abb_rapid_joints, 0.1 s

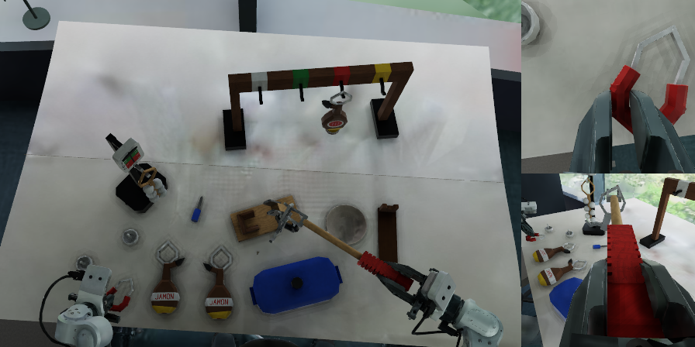R joints -3 -62 -51 -19 60 50 69, 234 -193 282, 50 85 -16, 87 -50 1, 22. L joints 8 55 34 -19 10 76 -75, 185 362 48, 42 -6 -91, -16 -99 -1, 13. Camera 73 27 1132, 37 1 -93, 6 -100 1
T_ROB_R: MoveAbsJ [-2.7,-62.2,-51.5,-19.1,60.4,49.9,69.3], vmax, fine, tool0;
T_ROB_R: g_MoveTo 22.0;
T_ROB_L: MoveAbsJ [7.8,54.9,34.3,-18.8,10.0,75.6,-74.5], vmax, fine, tool0;
T_ROB_L: g_MoveTo 12.8;

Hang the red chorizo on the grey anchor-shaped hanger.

T_ROB_R: g_MoveTo 0.0;
T_ROB_L: MoveAbsJ [7.4,53.1,35.3,-19.2,9.2,73.7,-75.0], vmax, fine, tool0;
T_ROB_L: g_MoveTo 0.0;
